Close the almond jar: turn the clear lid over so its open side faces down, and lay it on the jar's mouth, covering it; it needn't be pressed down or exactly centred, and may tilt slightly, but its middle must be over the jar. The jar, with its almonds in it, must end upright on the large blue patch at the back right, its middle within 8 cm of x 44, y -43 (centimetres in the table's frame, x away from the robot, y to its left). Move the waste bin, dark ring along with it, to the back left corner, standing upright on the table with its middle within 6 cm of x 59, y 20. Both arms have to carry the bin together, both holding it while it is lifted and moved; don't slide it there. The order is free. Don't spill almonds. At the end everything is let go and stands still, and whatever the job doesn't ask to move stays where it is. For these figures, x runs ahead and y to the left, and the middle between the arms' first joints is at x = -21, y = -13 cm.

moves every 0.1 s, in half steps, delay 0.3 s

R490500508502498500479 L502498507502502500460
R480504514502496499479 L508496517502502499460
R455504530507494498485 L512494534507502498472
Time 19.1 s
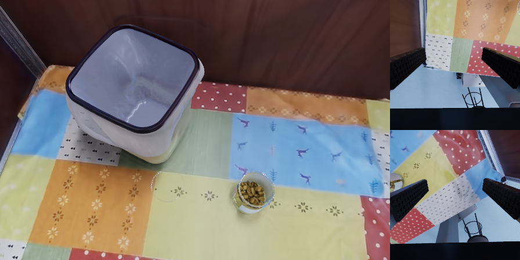C565 R603618245501600501576500435092e568588212 L402616256501600502600499501094e384586210

R433504545513490497500 L516492549509506496491e477478511
R414504557516486496500 L522490561512508495500e474474512
R401504566517484496500e465512458 L524488570514508495500
R397506565517482496500e481518460 L527488573514508495500
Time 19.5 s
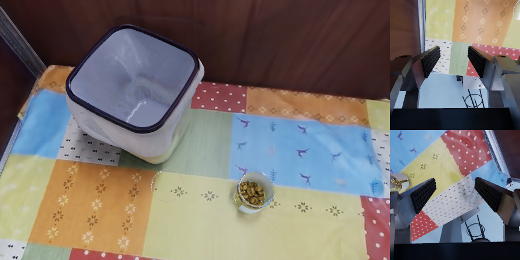C565 R596618250502600506577503436070e563587209 L403616261502600505600498499052e383585211

R404506561518484494500 L527486573516510496500
R400506561520484495500 L527486573516510496500
R396508562520482495500e506524475 L527488573514508493500
R396506562522480493500e509522480 L529488573514510493500
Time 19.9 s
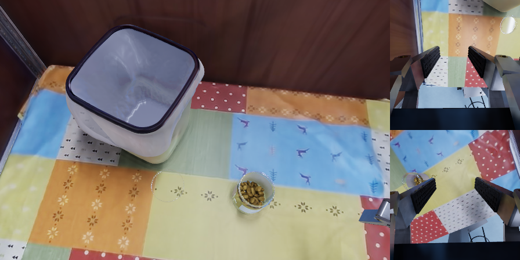C565 R575618264504598520583508445070e555589201 L408614276507599515599495491052e381580214

R396506560522480493500 L529486573516510496500
R394506560524480494500 L530484569516508494500
R393506558526480494500e510518484 L529486567514510493500
R389508555527478492500e517520488 L530486569516510494500
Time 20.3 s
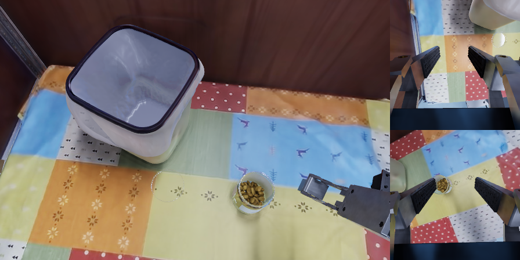C565 R553618278504593537589513457070e554592195 L413612292512596525598493482052e381577217

R390508551529478493500 L531486572516510494500
R389508546531476493500 L532486570516510494500
R388508544533474492500e530524495 L532484570516510494500
R392508535535472490500e547530503 L535488567516510494500
